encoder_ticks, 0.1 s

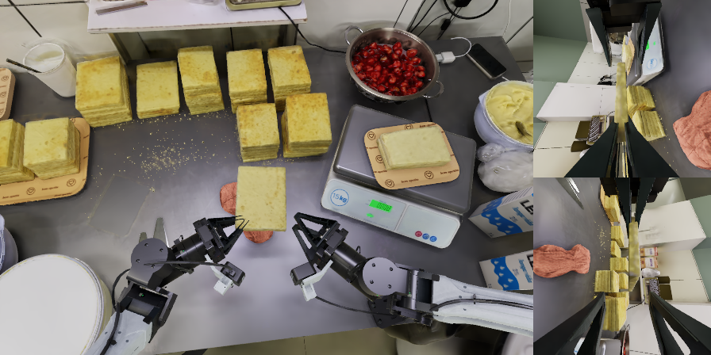R joints 58 55 20 25 27 -78, 238 -109 202, 85 50 -15, 19 -3 98, 58. L joints -36 88 41 40 39 88, 278 2 213, 24 -96 -10, -13 7 -99, 8. Camera 142 4 798, 34 -13 -93, -31 -95 1
2703,2669,2273,2332,2350,1156,58,1634,3050,2511,2503,2495,3049,8

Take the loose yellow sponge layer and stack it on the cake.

2667,2769,2317,2436,2295,1125,59,1634,3050,2511,2503,2495,3049,2
